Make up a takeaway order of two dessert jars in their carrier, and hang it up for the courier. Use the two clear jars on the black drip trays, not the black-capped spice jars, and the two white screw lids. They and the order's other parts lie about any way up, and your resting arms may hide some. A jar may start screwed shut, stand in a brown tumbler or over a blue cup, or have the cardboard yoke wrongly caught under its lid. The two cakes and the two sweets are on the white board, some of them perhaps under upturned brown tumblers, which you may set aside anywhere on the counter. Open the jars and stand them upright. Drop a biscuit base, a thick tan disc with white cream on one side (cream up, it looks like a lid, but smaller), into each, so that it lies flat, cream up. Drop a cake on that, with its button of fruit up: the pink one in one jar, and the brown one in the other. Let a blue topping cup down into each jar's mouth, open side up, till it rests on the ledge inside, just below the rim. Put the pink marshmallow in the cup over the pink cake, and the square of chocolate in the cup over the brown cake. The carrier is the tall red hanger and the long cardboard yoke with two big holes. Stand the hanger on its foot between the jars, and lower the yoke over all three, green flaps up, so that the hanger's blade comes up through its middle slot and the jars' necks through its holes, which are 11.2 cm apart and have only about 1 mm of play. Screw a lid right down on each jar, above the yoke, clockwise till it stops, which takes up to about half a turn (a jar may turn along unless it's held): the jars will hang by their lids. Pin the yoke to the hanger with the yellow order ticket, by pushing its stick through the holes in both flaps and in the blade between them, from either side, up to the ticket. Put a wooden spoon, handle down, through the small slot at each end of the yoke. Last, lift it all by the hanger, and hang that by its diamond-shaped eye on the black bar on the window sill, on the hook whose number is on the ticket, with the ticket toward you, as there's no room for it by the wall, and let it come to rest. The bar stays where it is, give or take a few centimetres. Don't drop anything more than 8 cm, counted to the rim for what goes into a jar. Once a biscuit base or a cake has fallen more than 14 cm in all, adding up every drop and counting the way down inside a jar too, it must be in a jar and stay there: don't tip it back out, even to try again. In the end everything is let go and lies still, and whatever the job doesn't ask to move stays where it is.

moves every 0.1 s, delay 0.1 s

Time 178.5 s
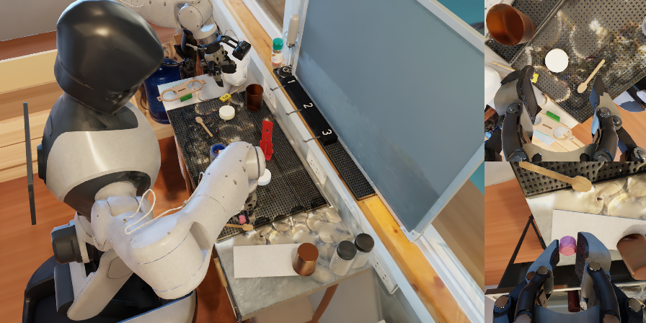C552 R499739389501600499598499518019e471651320 L486720514535592485460500408060e387664539

R492501535500501500490
R492501536500502500490
R492501537
R493502536500501500490e515499530
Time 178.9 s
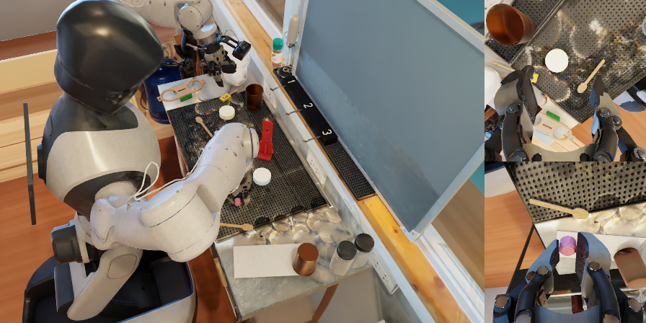C552 R496738403501600499599499515019e475645334 L486720514535592485460500408060e387664539

R493502536e515502529
R491501535500501501490
R492501533500502501490
R494501528
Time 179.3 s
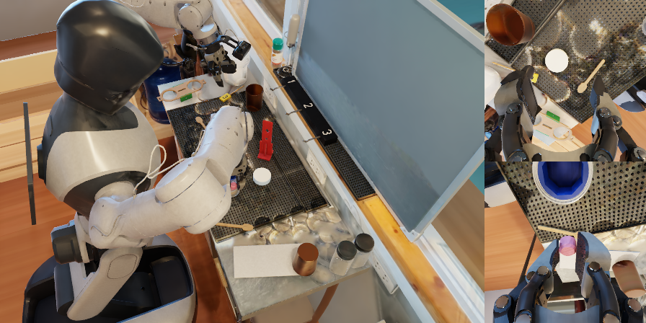C552 R493738417500600499599500512019e479644346 L486720514535592485460500408060e387664539

R495501523
R497501514
R498501512501501500490e506504507
R498501513e506505508
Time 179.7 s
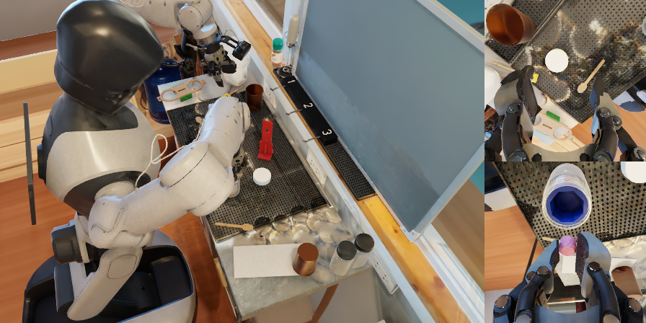C552 R491738424500600499599500511019e480644354 L486720514535592485460500408060e387664539

R497501512
R498501509
R499500507
R499500506
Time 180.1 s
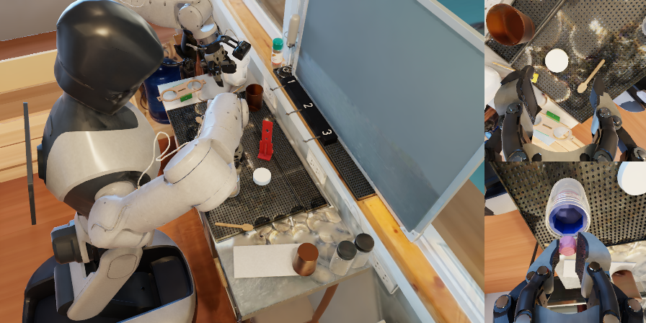C552 R490738429500600500599500511019e481645357 L486720514535592485460500408060e387664539

R499501506500501500490
R499501506
R499501507
R499500504
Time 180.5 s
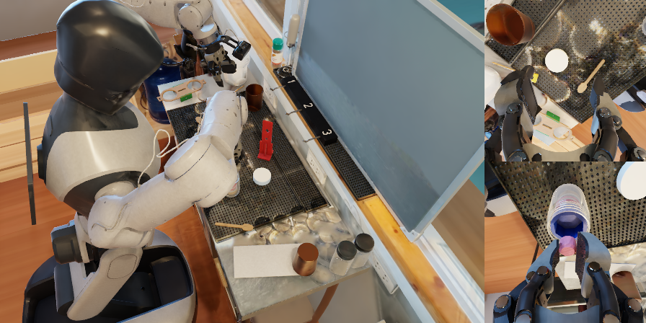C552 R490738431500600500600500510019e481645359 L486720514535592485460500408060e387664539

hold
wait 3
R501504500
R501506500501501501490
R501507501
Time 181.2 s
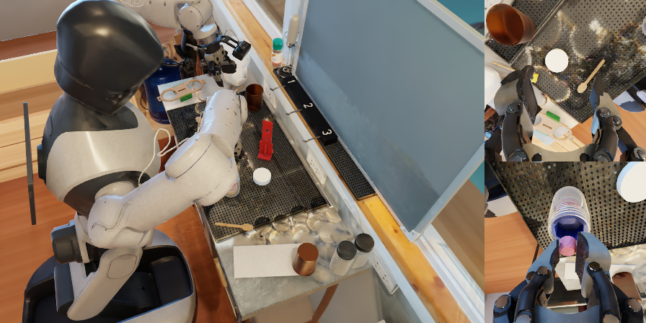C552 R489739431500600500600500510019e482645359 L486720514535592485460500408060e387664539

R501506501
R501507501
R501507501
R500507501
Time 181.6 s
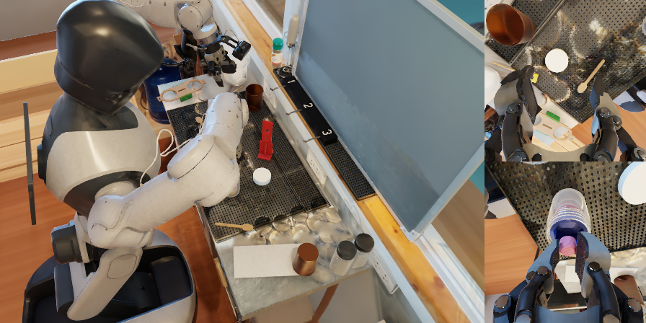C552 R490741431499600500600500509019e483646360 L486720514535592485460500408060e387664539

R500504501501500500514
R500502501501500500508
R501501501501500500505
hold
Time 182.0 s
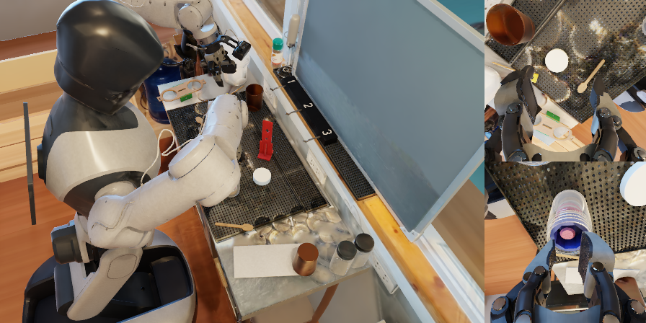C552 R489742431499600500600501509027e483646360 L486720514535592485460500408060e387664539

hold
hold
hold
hold
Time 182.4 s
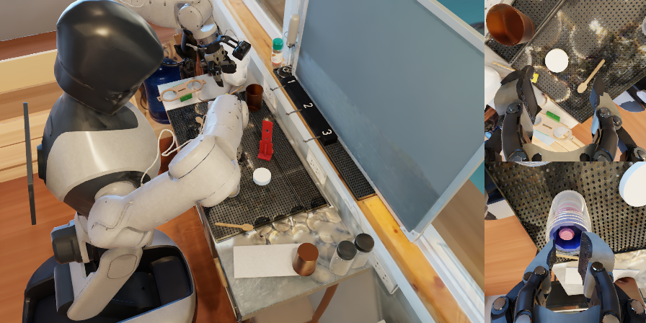C552 R490742432499600501600500509026e483646360 L486720514535592485460500408060e387664539

hold
hold
R500500500500500500524
R500499499499500500524
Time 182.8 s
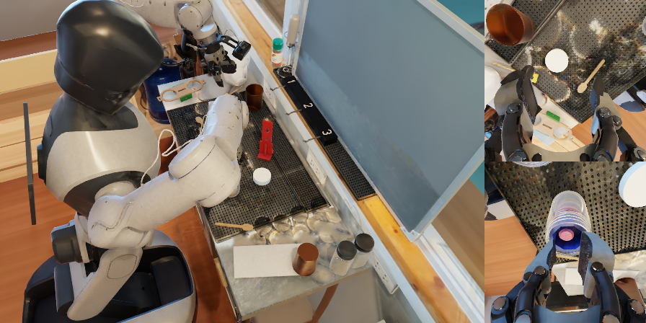C552 R490742432499600501600501509030e483646360 L486720514535592485460500408060e387664539

R501499499499500500534
R501498499499500499522
R501498498498500499517
R501498498498500499507
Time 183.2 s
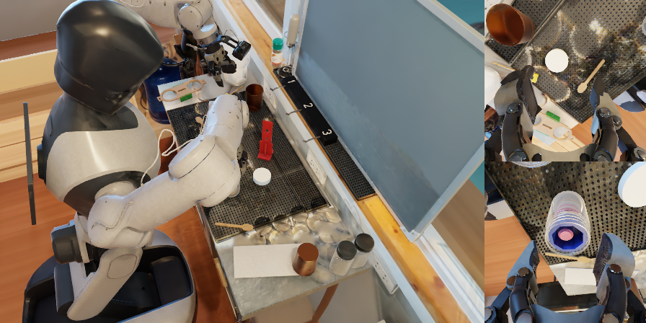C552 R490742432500600501600500509068e483646360 L486720514535592485460500408060e387664539

R501503499499500499506
R500509499
R499515499
R499517499
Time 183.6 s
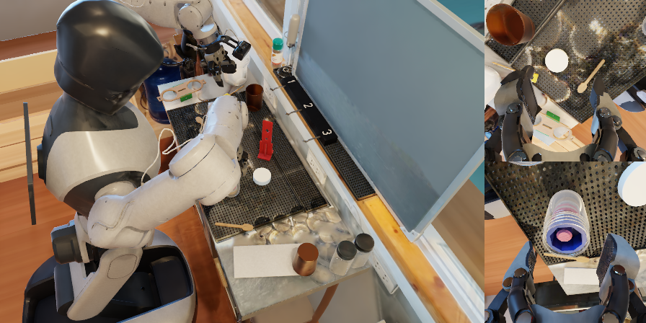C552 R490744431501600500600499509075e483647361 L486720514535592485460500408060e387664539

R499515499
R499509500
R499507500
R500508500
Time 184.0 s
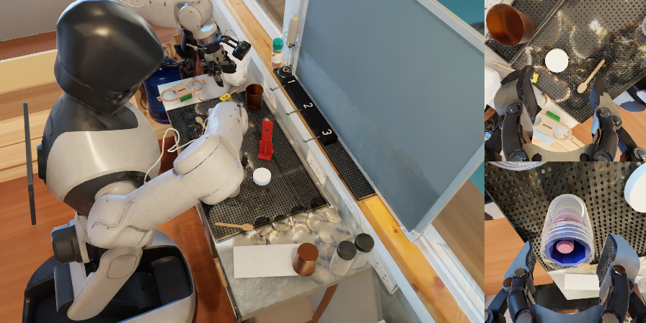C552 R490749431501600500600499509075e485648362 L486720514535592485460500408060e387664539

R500508500e506507501
R500507500e506507501
R499506500
R500505499
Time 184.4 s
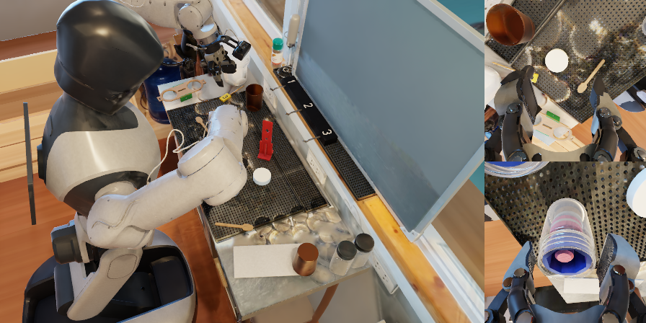C552 R490752431501600500600499509075e486650363 L486720514535592485460500408060e387664539

R500506500
R500504500
R499502500499500500460
R500500500500500500460
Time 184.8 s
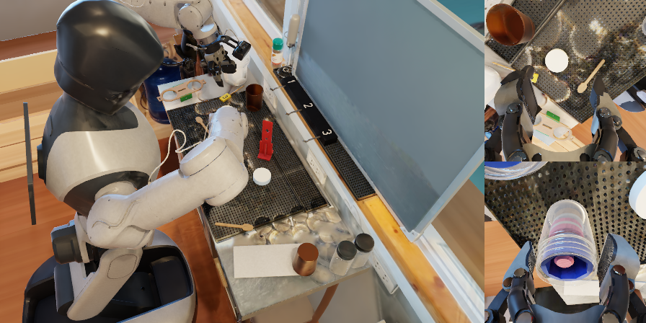C552 R490754431501600499600500509069e487651363 L486720514535592485460500408060e387664539

R500500500500500500460
R500500500500500500460
R500500500500500500460
R500500500500500500460
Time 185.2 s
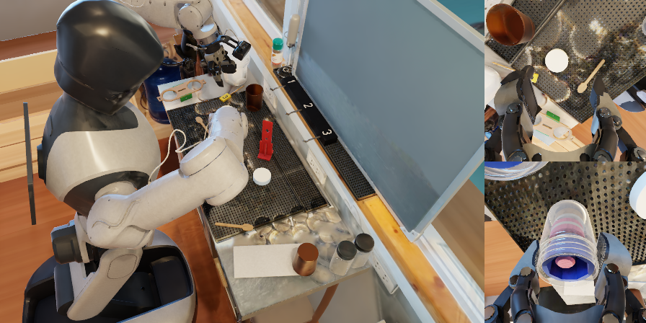C552 R490754431500600499600500509061e487651363 L486720514535592485460500408060e387664539

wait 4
R500499499
R501497498
R501499498
R502501498
R501501498499500499514
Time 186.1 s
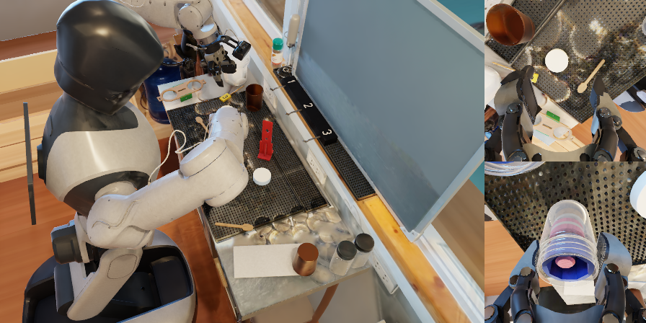C552 R490754431500600499600500509061e487651363 L486720514535592485460500408060e387664539

R501500499500500500512
R501500499500500500510
hold
hold
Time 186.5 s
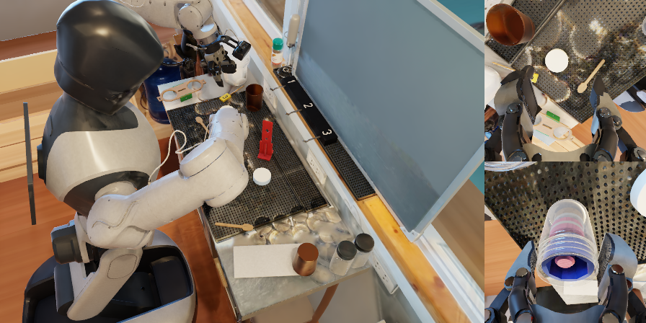C552 R490754430500600499600500509071e487651362 L486720514535592485460500408060e388663538

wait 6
R500486500 L507500489500500501500
R500472500 L515499479501499502500
R502463500 L518499475501499502492
R504461498501501499500 L518499476501499502492
R503472499e496496485 L512500483500500501495
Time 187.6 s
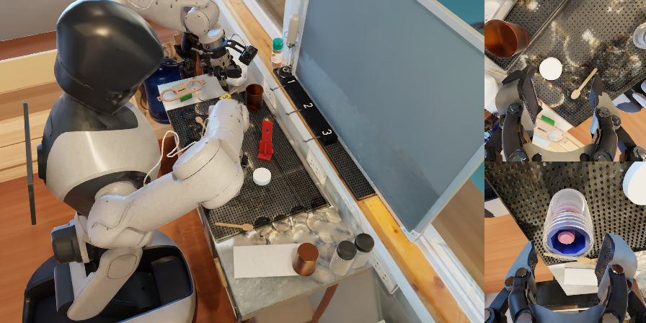C552 R490744430500600499600500509071e484648359 L492720506533593486461500408056e395659536

R507475492503503499500e497499477 L511500484500500501494
R511474484504506499500 L513500483500499502495
R512473482505506499500 L514499482501499501500
R512474481505506499500 L514499482501499501495
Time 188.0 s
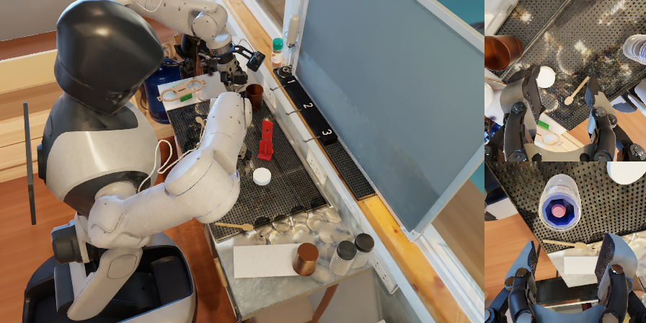C552 R494733426502600503600498504071e482646349 L497720499532594487462500407049e403655532

R512473479505507500500 L514500481500499501495
R511474481504507500500 L513500482500499501500
R512473481504506499500 L514500480501499502495
R513472480505506499500 L517499477501499502495
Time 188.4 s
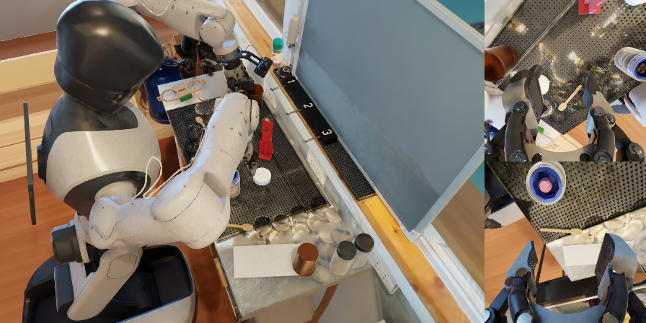C552 R498723418503600509600497495071e478646337 L502719492530595488464500407044e410652528

R509480485504505500500 L512499483
R504491493502503500500e489494494 L513500482500499501500
R500497498e490490502 L517499477500498502500
L512500482
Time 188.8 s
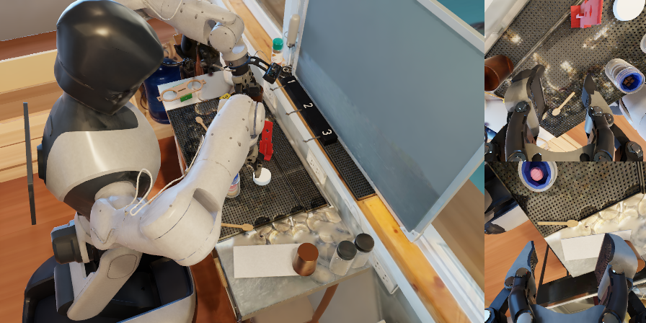C552 R501717413504599513599498489071e474646330 L508719484529595489466500406040e418650522

L511500485
L512500485501499501500
Re493492504 L512500482
Re492491505 L507500490
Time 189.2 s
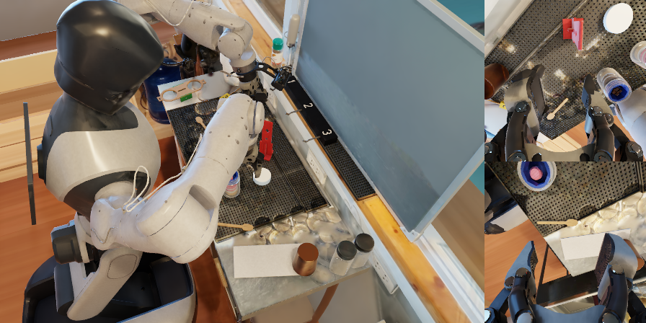C552 R501717413504599513599497489071e473645331 L513719477527596490466500406040e425649517

L505500492500499501500
L506500492
L506500490
L505500493500499501500
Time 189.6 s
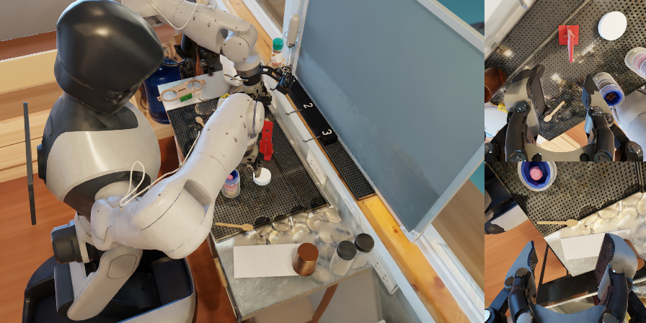C552 R501717413504599513599497489071e471642332 L516719473527596491467500406040e429649513

Re494494504 L504500494
Re493493505 L504500495
L503500496
L503500496
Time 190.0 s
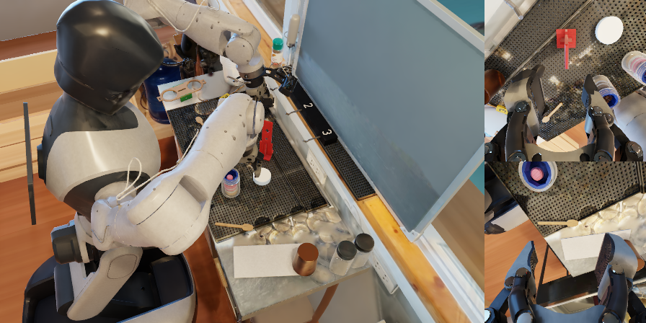C552 R501717413504599513599497489071e469641333 L518718471526596491468500405040e431649511

L503500495
L502500496500500501500
L501500498
Re496496503
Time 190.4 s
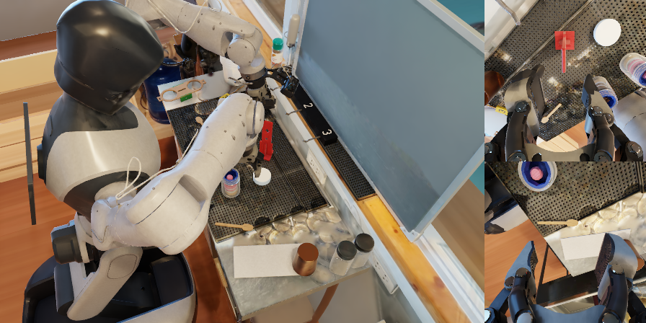C552 R501717413504599513599497489071e469641333 L519718470526596492468500405040e432649510

Re496496503
hold
hold
hold
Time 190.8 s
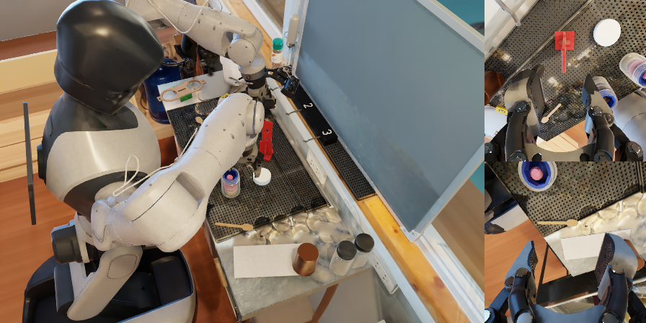C552 R501717413504599513599497489071e468640334 L519718470526596491468500405040e433650510

L503511499
L506520499
L506521500
L504517501
L504514501
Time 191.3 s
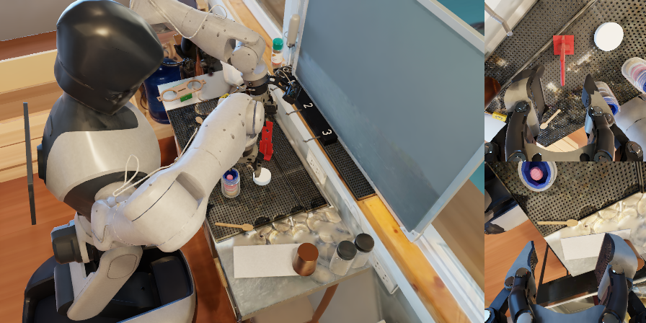C552 R501717413504599513599497489071e468640334 L520725469525596491467500405040e435652509

L503512501
L502509501
L502507502
L502506501
